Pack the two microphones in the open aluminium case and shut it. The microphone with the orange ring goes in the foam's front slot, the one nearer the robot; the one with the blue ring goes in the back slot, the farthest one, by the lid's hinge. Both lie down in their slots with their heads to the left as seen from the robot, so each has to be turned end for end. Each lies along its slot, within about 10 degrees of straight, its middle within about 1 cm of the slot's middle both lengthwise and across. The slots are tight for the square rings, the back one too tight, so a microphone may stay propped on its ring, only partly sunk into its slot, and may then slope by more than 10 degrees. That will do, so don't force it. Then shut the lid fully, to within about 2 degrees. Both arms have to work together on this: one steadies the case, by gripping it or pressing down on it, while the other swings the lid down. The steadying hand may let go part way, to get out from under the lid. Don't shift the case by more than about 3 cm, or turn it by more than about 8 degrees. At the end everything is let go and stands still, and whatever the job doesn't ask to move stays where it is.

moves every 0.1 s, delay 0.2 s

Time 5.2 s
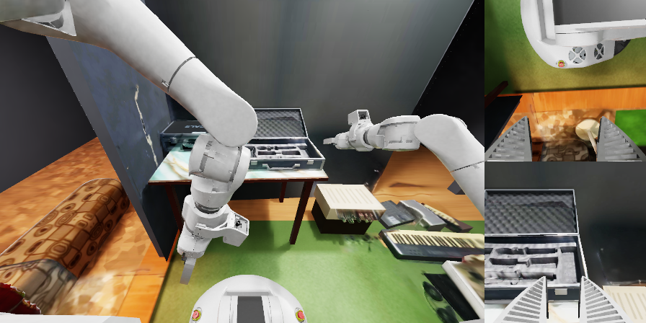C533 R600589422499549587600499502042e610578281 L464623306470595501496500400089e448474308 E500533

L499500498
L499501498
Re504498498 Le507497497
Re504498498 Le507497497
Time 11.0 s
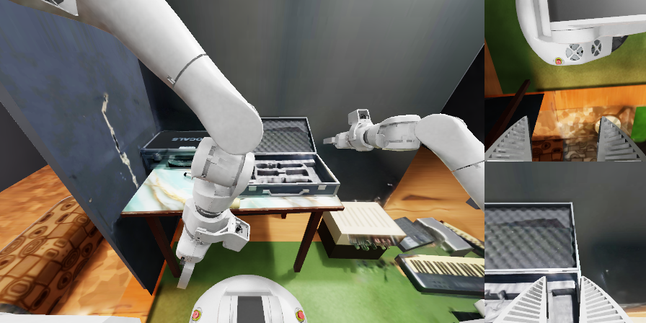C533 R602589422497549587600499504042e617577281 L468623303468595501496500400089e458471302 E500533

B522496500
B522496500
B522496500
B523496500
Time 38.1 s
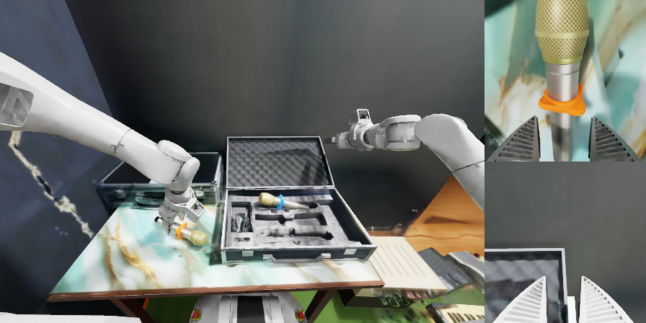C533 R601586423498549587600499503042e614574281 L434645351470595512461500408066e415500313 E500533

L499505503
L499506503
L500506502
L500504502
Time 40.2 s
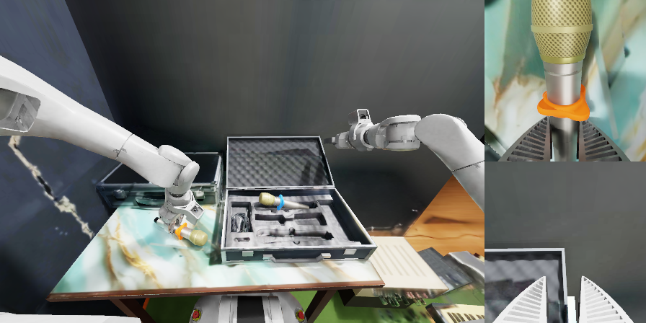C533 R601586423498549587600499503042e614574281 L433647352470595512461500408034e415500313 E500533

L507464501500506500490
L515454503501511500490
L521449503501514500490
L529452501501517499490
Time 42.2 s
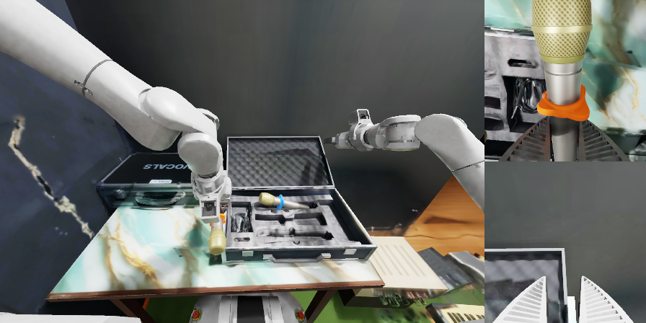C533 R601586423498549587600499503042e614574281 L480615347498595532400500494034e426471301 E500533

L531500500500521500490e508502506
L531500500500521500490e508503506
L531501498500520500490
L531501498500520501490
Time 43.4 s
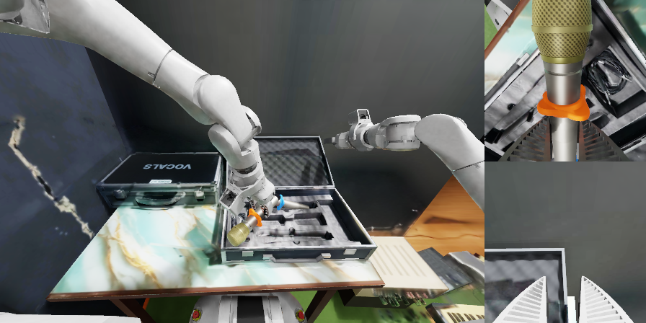C533 R601586423498549587600499503042e614574281 L519614346524594523431500572034e442473308 E500533

L529504496500520501490
L530503496500520501490
L530505496500520501490
L530506496500520500490
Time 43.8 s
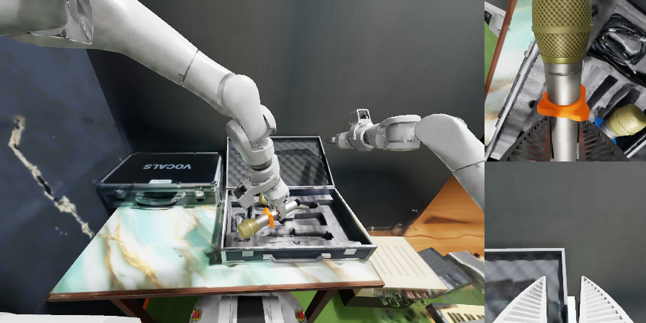C533 R601586423498549587600499503042e614574281 L531615345529594515454500589034e449476311 E500533

L529514496500519500490
L525518496500517501490
L519516496499512501490
L515514497500509501490
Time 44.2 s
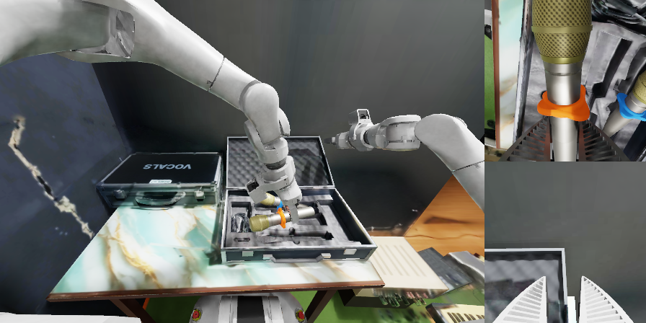C533 R601586423498549587600499503042e614574281 L543620345532594507479500598034e458481313 E500533

L512514499500507500490
L510512498500506500490e508513506
L509510500500505500490
L508508499500504500490
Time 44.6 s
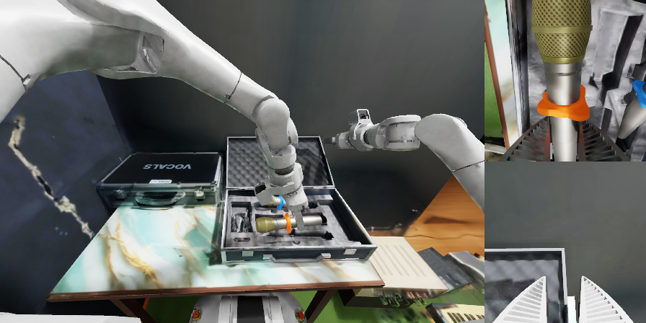C533 R601586423498549587600499503042e614574281 L548625344532595503489500599034e464486315 E500533

L504506500500503500490
L504504501501503500490
L504504502
L505504501500502500490
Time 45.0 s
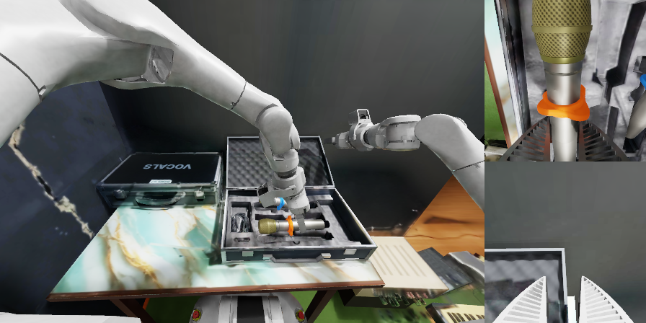C533 R601586423498549587600499503042e614574281 L550628343532595502494500600034e466489316 E500533

L504504502500502500490
L505504502501503500490
L504503501
L503501501
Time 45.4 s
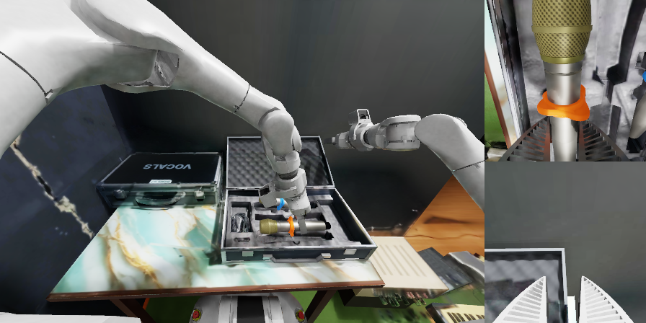C533 R601586423498549587600499503042e614574281 L551629343532595501497500600034e467490316 E500533

L501500502
L501500502
L501500502
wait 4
L500502500
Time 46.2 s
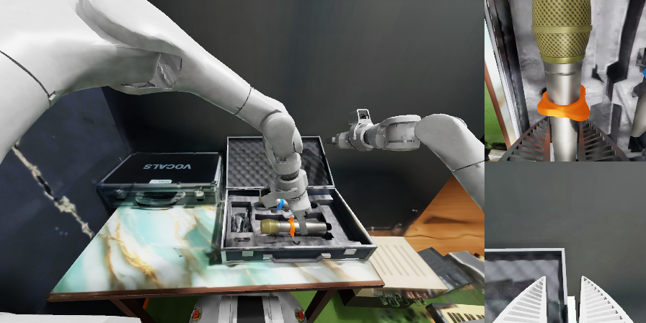C533 R601586423498549587600499503042e614574281 L552630343532595501498500600034e468490317 E500533

L500504500
L500505500
L500505501
L500506501
L500506501
L500505501
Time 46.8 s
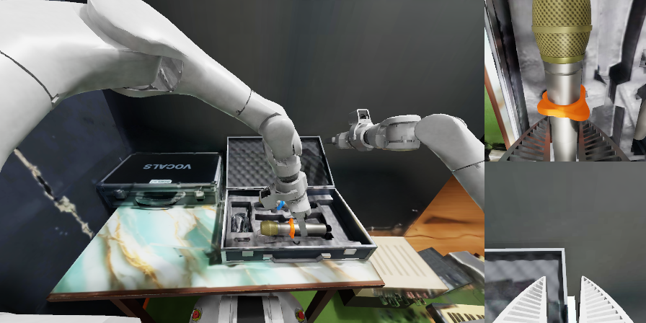C533 R601586423498549587600499503042e614574281 L552632343532595501498500600034e468492317 E500533

L500505501
L500505501
L500506501
L500505501
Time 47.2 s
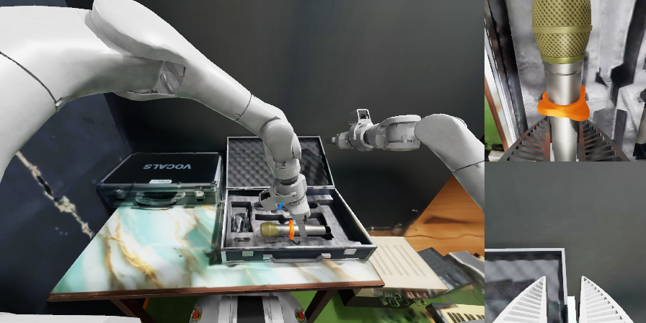C533 R601586423498549587600499503042e614574281 L552634343532595501498500600034e468493317 E500533

L500504501
L501504502
L500505502
L500504501
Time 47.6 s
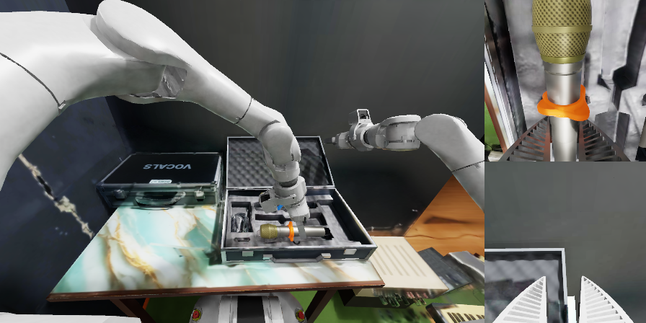C533 R601586423498549587600499503042e614574281 L552636343532595501498500600034e469494318 E500533

L500504501
L500504501
L500504501
L500504501
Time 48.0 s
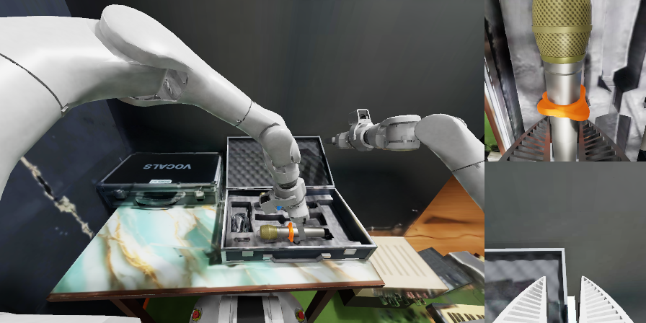C533 R601586423498549587600499503042e614574281 L552637343532595501498500600034e469495318 E500533

L500503501
L500503501
L500502501
L500500500
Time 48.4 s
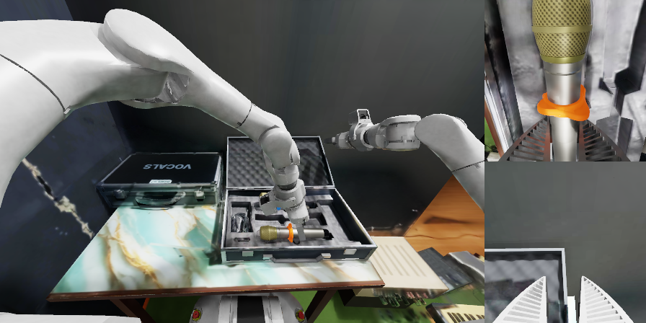C533 R601586423498549587600499503042e614574281 L552638343532595501498500600034e469496318 E500533

hold
L499499500
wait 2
L499499500500500500523
L499499500500500500523
L500499500500500500522
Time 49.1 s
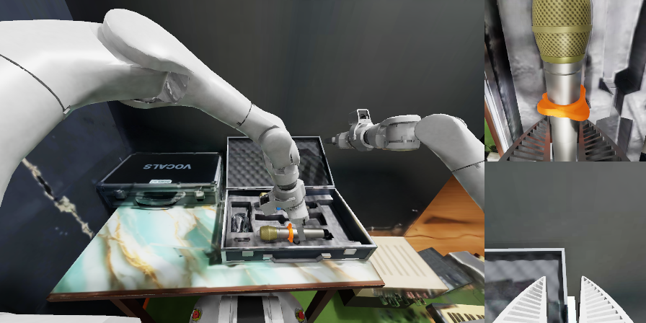C533 R601586423498549587600499503042e614574281 L551638343532595501498500600034e469496318 E500533

L500500499500500500505
hold
hold
hold
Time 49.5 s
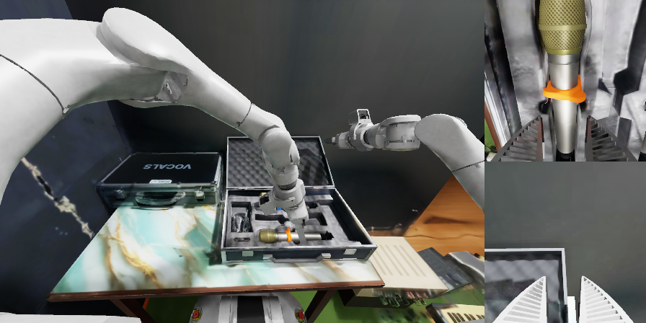C533 R601586423498549587600499503042e614574281 L551638343532595501498499600056e469495318 E500533

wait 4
L500494500
L500488500
R500501501 L497478499
R500501502 L493471497
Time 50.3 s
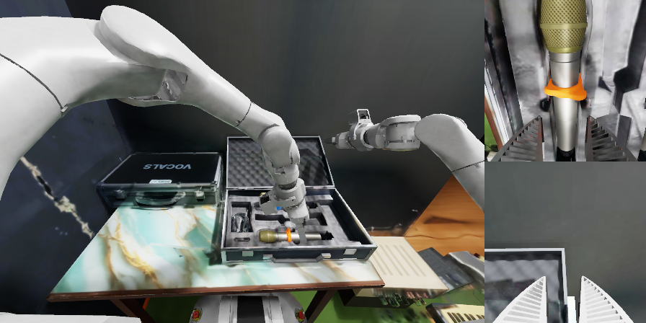C533 R601586423498549587600499503042e614574281 L552635343533594502498499600056e468493318 E500533

R500503505 L485469495499499501500
R500504509 L477471492
R499502508 L481480494
R500502510 L477488493501499500496
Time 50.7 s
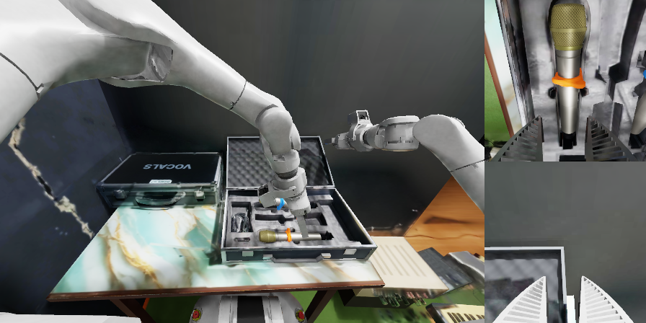C533 R601588424498550587600499503042e613574282 L548624340533595500497500600056e463486315 E500533

R500504514 L469494488
R499504514 L468495487500498500500
R499503515501499500495 L469496488500499500495
R499504515501499500495 L467499488500499500495
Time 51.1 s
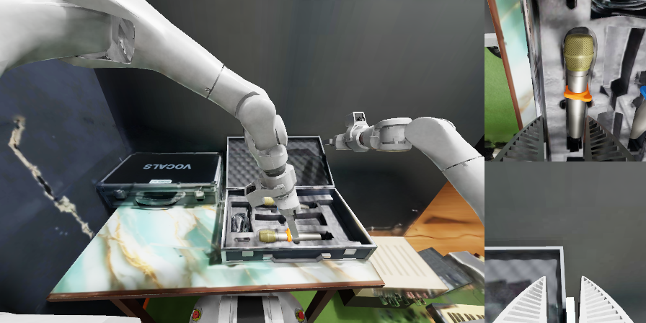C533 R601590428498550587600499503042e612574284 L537620336532595502496500600051e453480313 E500533

R501504516 L465500488
R500501511 L479500494
R499502512 L480503493e477503499
R499505515 L475506491e474504499
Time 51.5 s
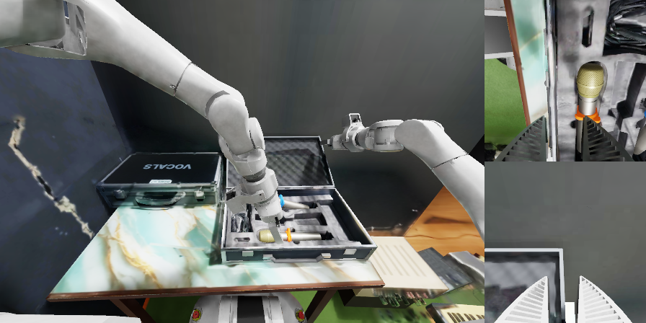C533 R602593433498550587600499504037e610573287 L526620330532595501495500600046e442478311 E500533

R498503513 L474508489
R499501514 L482511493500500500495
R498504514 L487514496500500500495
R498503513 L490514495
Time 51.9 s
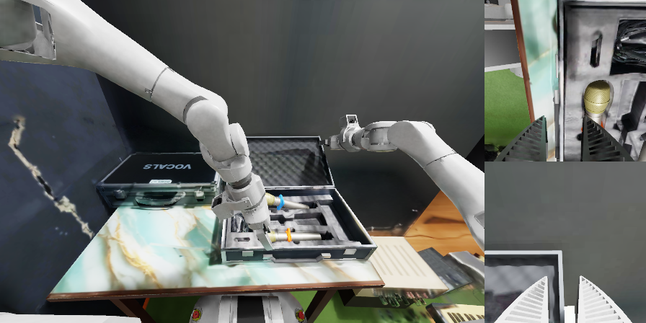C533 R602595437498550587600499504037e608573289 L518623327533595502495500600043e435479311 E500533

R498501510 L495513497
R499500509 L499512499
R498501507 L501511500
R498500506 L500510501
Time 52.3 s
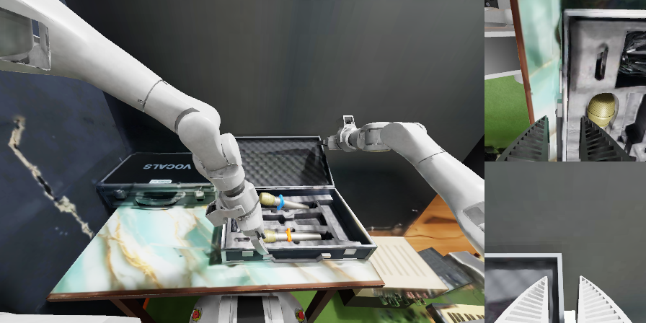C533 R602597441498550587600499503037e607573292 L516627325533594501495500600040e433482312 E500533

R498500505 L500509502
R499499504 L499506502
R499499504 L499506502
R498500504 L500507503
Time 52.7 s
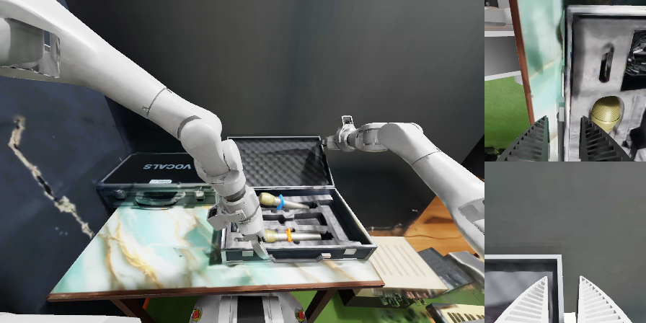C533 R602598442498549587600499503037e606572293 L516630325533594501495501600040e434484314 E500533

R498500505 L500507503
R498500504 L500506502
R498498503501500500495 L499504502500501500495
R498498502501499500495 L499503502500501500495
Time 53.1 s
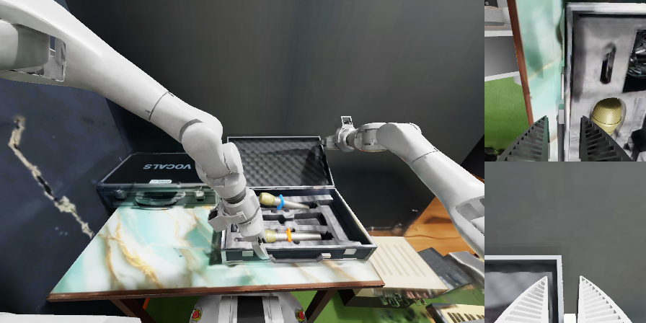C533 R602598443498549587600499503037e605572294 L517632325533594501495500600040e434485314 E500533

R499499501500499500493 L499502502500500500493
R500500500500500500493 L499502502500500500493
R500500500500500500493 L499501502500500501493
R500500500500500500493 L499501502500500501493
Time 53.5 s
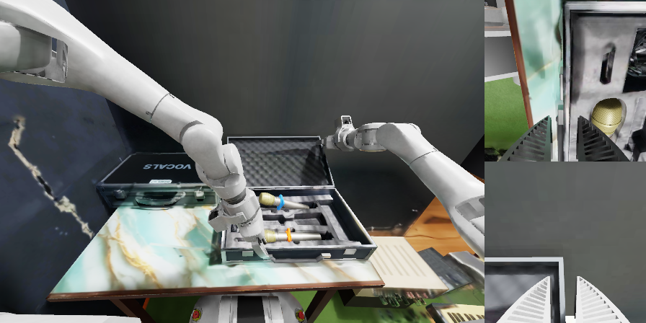C533 R601598444497549587600499504027e605572294 L517632325533594501496500600028e435485315 E500533

R500501500500500500493 L499501500500500500493
R500501500500500500493 L498501499500500500493
R500501500500500500493 L499501499500500500493
R500501500500500500493 L500501500500500500493
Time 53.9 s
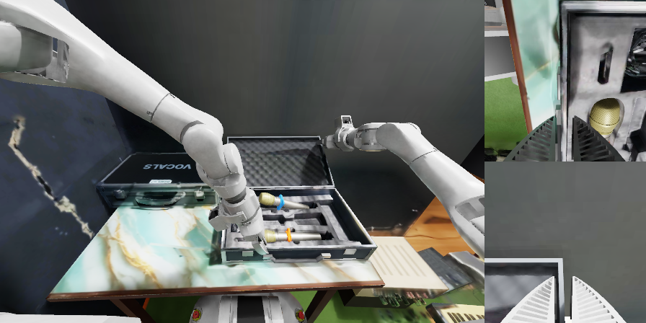C533 R601598444497549587600499504017e605572294 L516632326533594501495500600017e435485315 E500533

R500500500500500500495 L500501500500500500495
R500500501500500500495 L500500500500500500495
R501500501500500500495 L500500500500500500495
R502500500500501500495 L500500500500500500495
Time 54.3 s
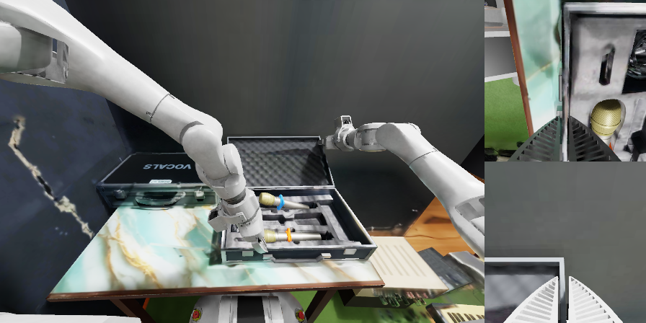C533 R601598443497549587600499504007e605572294 L516632326533594501495500600007e435485315 E500533

R502500500500501500495 L500500500500500500495
R502500501500500500495 L500500500500500500495
R502500501500500500507 L500500500500500500507
hold
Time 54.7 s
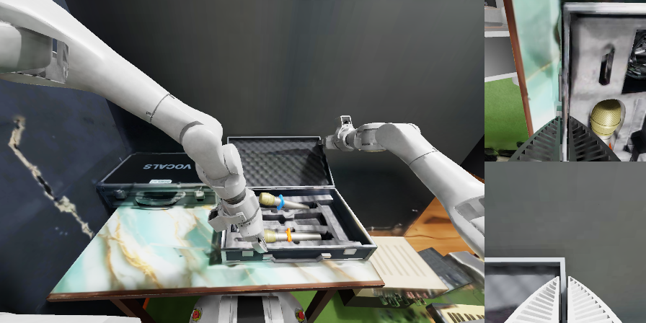C533 R601598443497549587600499504007e605572294 L516632326533594501495500600007e435485315 E500533

hold
hold
hold
hold
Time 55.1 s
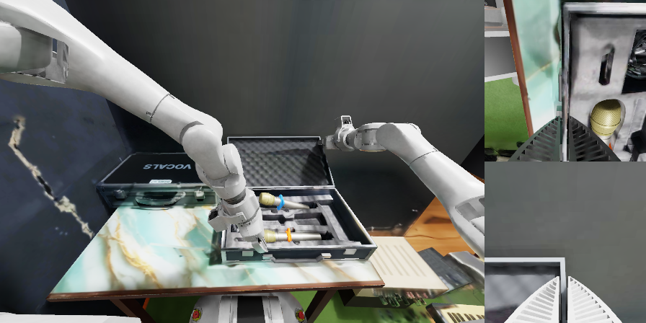C533 R601598443496549587600499504007e605572293 L516632326533594501495500600007e435485315 E500533

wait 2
R502498499
R502495497
R502490494502501500500
R501487492
R501484489503501500500
R501481487503500500500
R501479484504500499500
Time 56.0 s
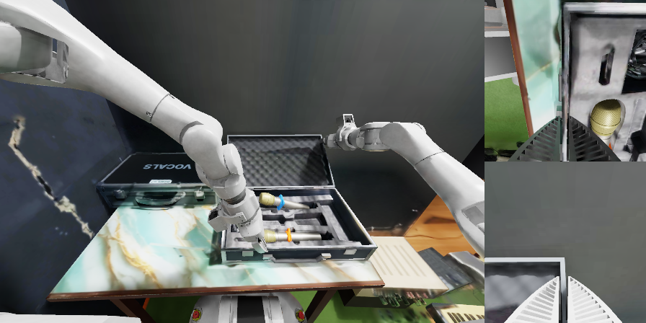C533 R601593440497547588600500503008e607573290 L516632326533594501495500600007e435485315 E500533

R501477481504500499500
R501476477505500500500
R502475474505500500500
R502477471505500500500
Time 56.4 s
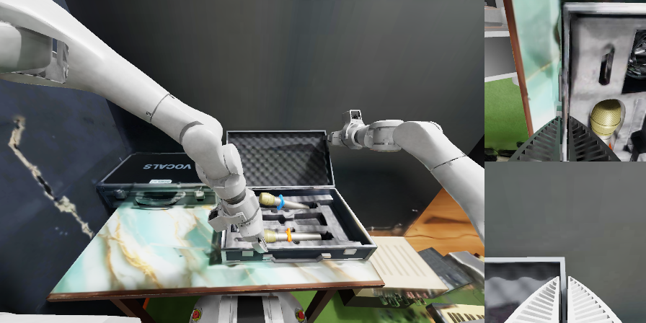C533 R601585433497542591600499504007e612574283 L516632326533594501495500600007e435485315 E500533

R502478470505500499500
R501487481504501499500e504507482
R501489480e502507483
R501485472502500500500
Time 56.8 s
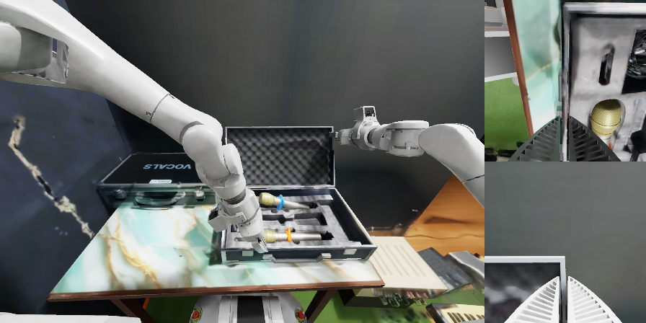C533 R601577422497536593600499504007e616576273 L516632326533594501495500600007e435485315 E500533

R501489479
R501492478502500499500
R501490471503501500500
R500494478
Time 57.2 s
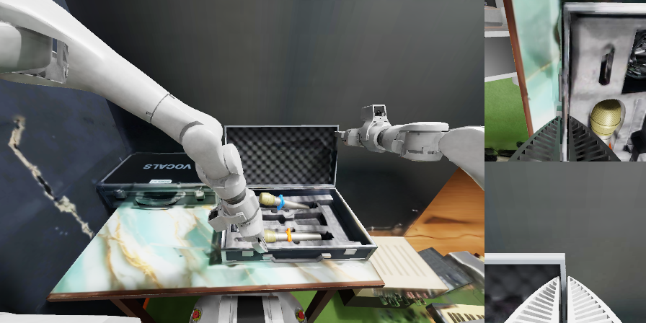C533 R601572413497534594600499504007e618577266 L516632326533594501495500600007e435485315 E500533

R500496476
R500494469502500500500
R500497476e495510480
R499500476e493511480
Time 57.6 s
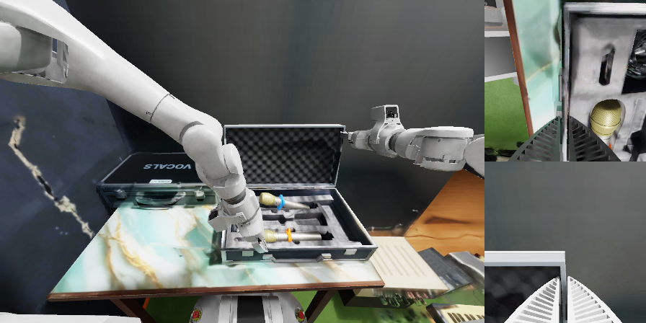C533 R602569402497532595600498503007e618579258 L517632326533594501495500600007e435485315 E500533

R500499468501500501500
R499501476
R499504475
R499505468498500500500
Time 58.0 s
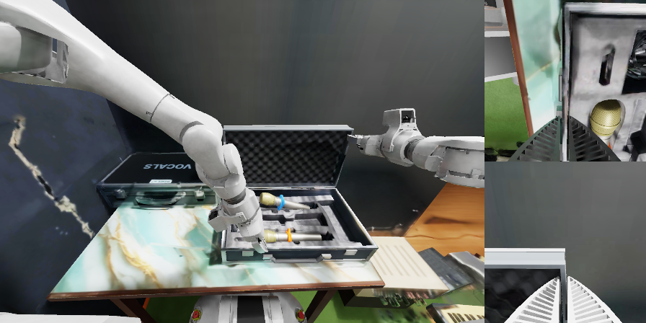C533 R602568392498530595600499503007e616583249 L517632326533594501496500600007e435485315 E500533

R498505475
R499507476
R499509468498499500500
R499509475
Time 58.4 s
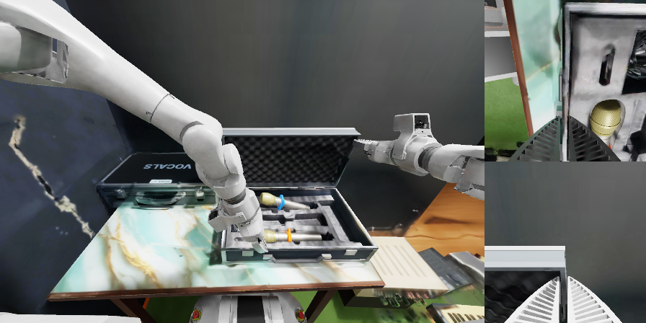C533 R602568382498531595600498503007e615585241 L517632326533594501495500600007e435485315 E500533

R499512476497500500500 L499500500500500500529
R499514470497500500500 L499500500500500500529
R499513476 L500500500500500500517
R498515476498500501521 L498492500
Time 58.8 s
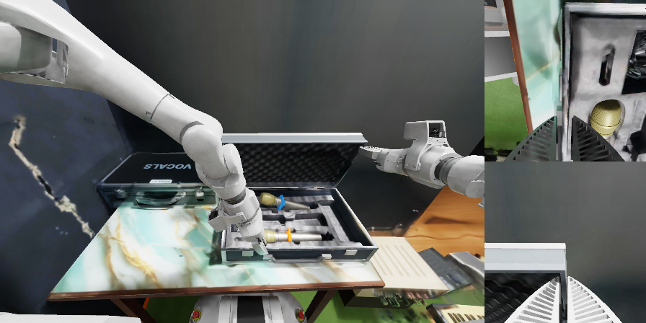C533 R603571371498533594600498503007e612586231 L516632326533594501495500600032e434485314 E500533

R498518470497500501521e488498462 L496485500
R499515477497500500514e493496469 L497487500
R499516477 L497481498
R499516472499500500500 L494473494
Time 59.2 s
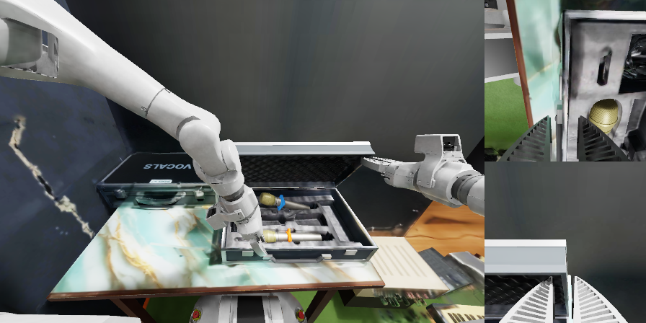C533 R602576362498536593600498503025e607586219 L515629326533594502495500600034e432482312 E500533

R499515474 L495475496
R499517475498500501500 L495480487
R499519473 L495481474
R499520473498500501500 L495482474
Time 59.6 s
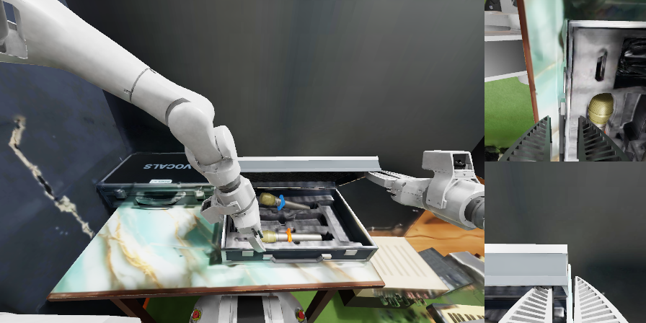C533 R602581353497537593600498504026e600584206 L513621322533594501495501600034e429477307 E500533

R499523473 L496485475501500500506
R499525473498500501500 L496487474501500500506
R499523476 L497490477
R499523477498501501500 L498492485501500500511
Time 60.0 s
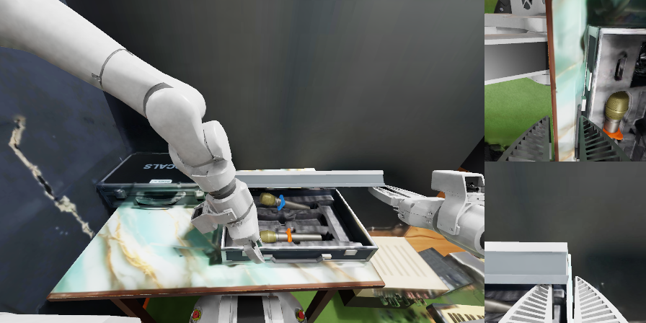C533 R602590342497539592600498504026e590579192 L511615311533595501495501600039e425472302 E500533

R499526477 L498493488500500500511
R499523480498500500500e482477476 L499494491500500499507e493500496
R501525482e484479480 L501497496e494502499
R500530483
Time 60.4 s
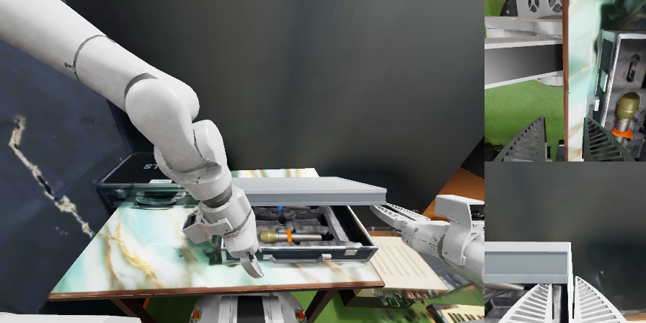C533 R602599334497541591600499503026e580572181 L510613305533595501495500600050e424470300 E500533

R500523487
R500522489
R500528490
R500530490
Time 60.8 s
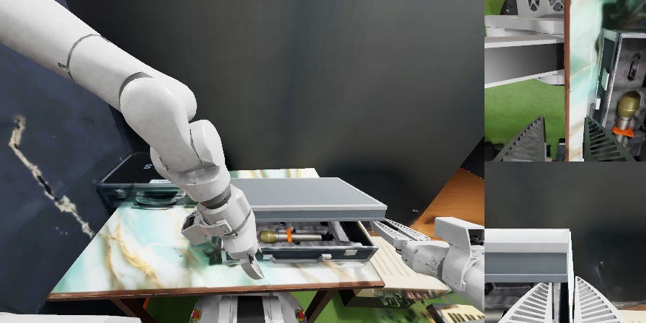C533 R602609329497542591600498504026e575567176 L510612305533594501495500600050e423471299 E500533

R500526493
R500521495
R500517497
R500508496
